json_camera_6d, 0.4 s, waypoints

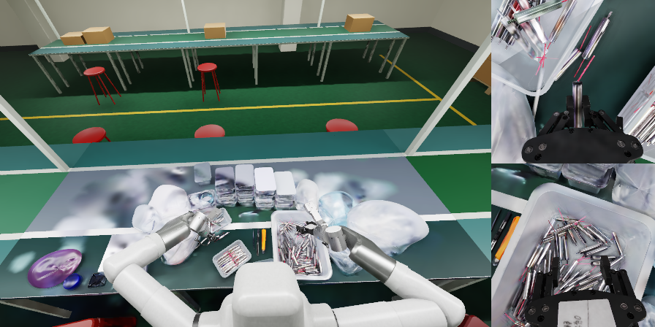R 289 310 1036, -22 8 97, 93 -29 24, 50. L -186 408 1125, 11 57 81, 89 30 -33, 10. Camera 1161, -3 -69 -72
{"right": {"position": [0.289, 0.310, 1.036], "rotation": [-0.298, -0.955, 0.011, 0.928, -0.287, 0.239], "gripper": 0.050}, "left": {"position": [-0.186, 0.408, 1.125], "rotation": [0.434, -0.766, 0.474, 0.894, 0.300, -0.334], "gripper": 0.010}}

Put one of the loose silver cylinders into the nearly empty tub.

{"right": {"position": [0.289, 0.310, 1.036], "rotation": [-0.299, -0.954, 0.011, 0.927, -0.288, 0.240], "gripper": 0.050}, "left": {"position": [-0.192, 0.357, 1.167], "rotation": [0.354, -0.790, 0.501, 0.931, 0.245, -0.270], "gripper": 0.000}}
